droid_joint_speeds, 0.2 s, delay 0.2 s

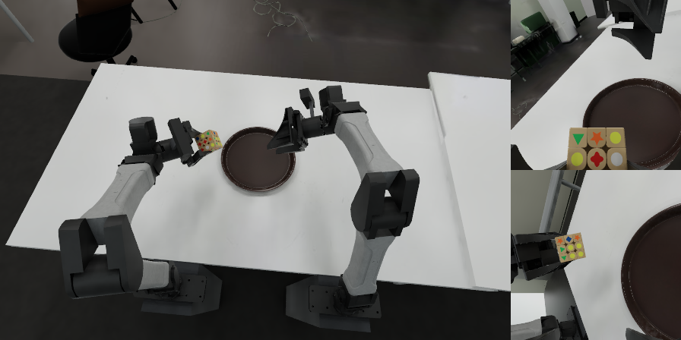R joints 11 120 105 -55 -64 2, 381 -22 184, -1 91 -41, 35 -38 -85, 74. L joints 11 86 52 -2 58 55, 396 195 159, 57 -76 -31, -81 -46 -37, 52. Camera -22 20 820, 46 2 -89, 8 -100 2

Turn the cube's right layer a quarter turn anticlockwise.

[-0.03, -0.02, -0.24, 0.13, -0.03, 1.25, 0.00, -0.38, 0.04, -0.03, 0.13, -0.13, -0.09, 0.84]
